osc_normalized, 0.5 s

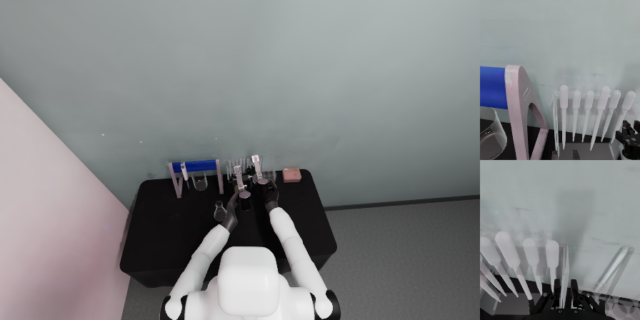R 783 -65 149, 88 20 -42, 23 -97 0, 15. L 682 48 178, 87 24 -43, 27 -96 0, 21. Camera -70 22 1251, 64 -1 -77, -3 -100 -1

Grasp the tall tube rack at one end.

[0.016, 0.002, -0.005, 0.003, 0.004, -0.003, 1.00, -0.002, -0.003, -0.003, 0.000, 0.000, 0.000, 0.42]
